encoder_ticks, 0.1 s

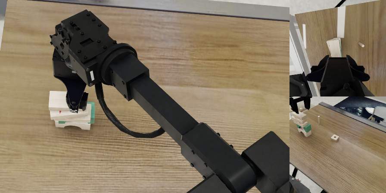R joints 33 10 10 1 70 -47, 273 178 130, -1 -1 -100, 99 -17 -1, 44. Camera 0 185 710, 41 -16 -90, -4 -99 15
2427,2163,2160,2055,2843,1510,44

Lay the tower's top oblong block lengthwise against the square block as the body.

2456,2176,2167,2049,2811,1451,45
